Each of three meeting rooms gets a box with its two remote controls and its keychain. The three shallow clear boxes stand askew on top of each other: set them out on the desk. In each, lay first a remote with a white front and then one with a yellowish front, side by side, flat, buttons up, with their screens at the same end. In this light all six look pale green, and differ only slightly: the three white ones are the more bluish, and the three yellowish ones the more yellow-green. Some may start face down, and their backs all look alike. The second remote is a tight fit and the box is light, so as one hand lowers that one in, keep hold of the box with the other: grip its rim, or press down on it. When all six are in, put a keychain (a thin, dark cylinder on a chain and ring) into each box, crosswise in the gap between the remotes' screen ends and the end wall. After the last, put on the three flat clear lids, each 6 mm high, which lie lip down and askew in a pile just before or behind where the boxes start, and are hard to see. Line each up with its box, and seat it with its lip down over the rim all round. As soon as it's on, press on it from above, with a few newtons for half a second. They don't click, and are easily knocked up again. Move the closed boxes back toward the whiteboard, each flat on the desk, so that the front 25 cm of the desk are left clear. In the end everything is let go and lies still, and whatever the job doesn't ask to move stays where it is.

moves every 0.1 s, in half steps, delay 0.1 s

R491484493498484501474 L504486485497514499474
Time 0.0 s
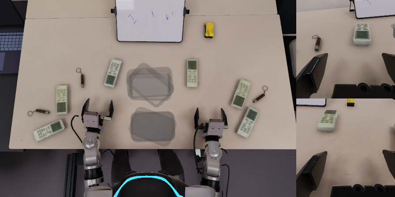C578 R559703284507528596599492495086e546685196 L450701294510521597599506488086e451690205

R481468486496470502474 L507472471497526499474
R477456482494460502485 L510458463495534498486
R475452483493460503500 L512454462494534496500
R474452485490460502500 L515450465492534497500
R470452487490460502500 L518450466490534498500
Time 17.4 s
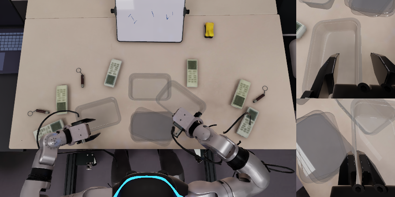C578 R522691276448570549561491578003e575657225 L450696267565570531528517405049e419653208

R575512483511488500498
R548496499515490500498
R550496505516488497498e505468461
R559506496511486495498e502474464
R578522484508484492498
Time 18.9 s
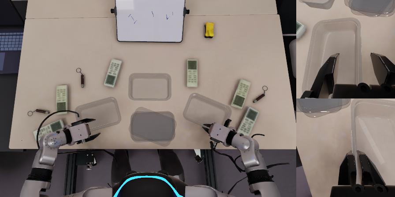C578 R551703266439569540541484590003e577652205 L450696267565570531528517405049e419653208

R509516496
R507516497
R506520498
R506520498
R507514497
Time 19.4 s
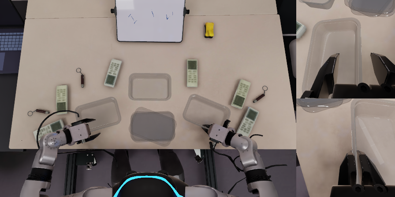C578 R551706266439569540540483590003e577654205 L450696267565570531528517405049e419653208

R508510494
R508508494
R508508494
R508508494
R508508494
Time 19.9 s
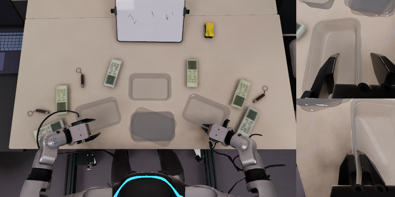C578 R551706266439568540540483590003e576655206 L450696267565570531528517405049e419653208

R506508493
R504506494
R503504497
R503504497
R501502497
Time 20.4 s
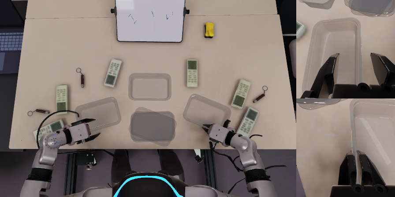C578 R552707266440569541541483589003e576654206 L450696267565570531528517405049e419653208

hold
R501502497497500499540 L500500500502500499487
R500500500498498501540 L500500500502500499487
R498494505503498501537 L498500501502500499492
R497492508504498500517
R496494506504498500505
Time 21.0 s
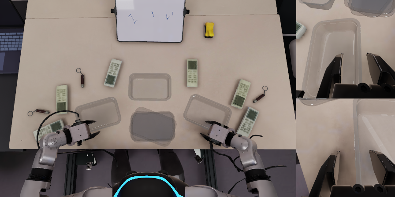C578 R552708265440570539541486590047e576654206 L450696267565569531528517405036e419653208

R498494505
R499496503
hold
R501478502 L514500507500502500500
R501456502 L527502517499506498500
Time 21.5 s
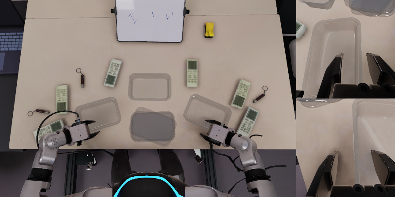C578 R552707265440570539540484590049e577654206 L450696267565569532528518406036e419654209

R496440502 L542506521497508499500
R494432507503502503500 L546510520495508498500
R494452507504502505500 L555512522493508499500
R495470509506502504500 L567514528493510499500
R498486505 L570514531494512501500
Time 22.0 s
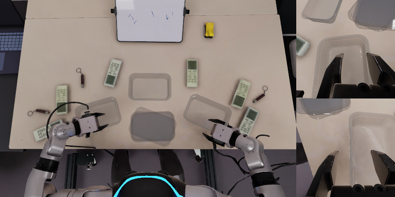C578 R552697265441570539540483590049e577646204 L460695274569567529522519404036e420658217

R498494501 L548516516493508503500
L546518515491510504500
L555514522493512505500
L570510535497514503500
L544516520495508504500
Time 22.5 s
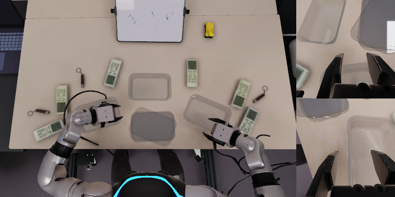C578 R552696266440569540540482590049e577646204 L474695281572566522514517402036e425664229

L544514522496508506500
L553512527498510505500
L565506535500514504500
L543512525498510505500
L536510522498508505500
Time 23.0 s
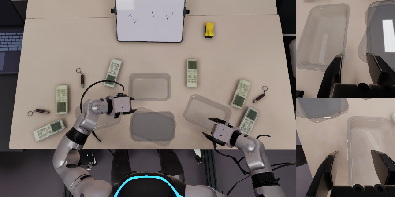C578 R552696266440569541541483590049e577646204 L487697288572567515505516401036e433668240

L534506518500508504500
L537502519502508504500
L529502516502506504500
L525502513502506504500
L520500511502506504500
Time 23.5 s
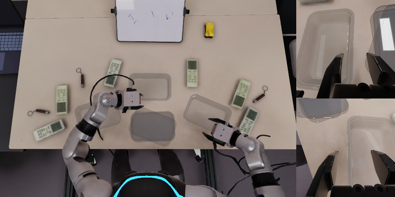C578 R552696266440569541541483590049e577646204 L494698291572569511501515401036e439668246

L520498511502506504500
L519496509503506503500
L519496509503506501500
L519496509503506501500
L516494506503506501500
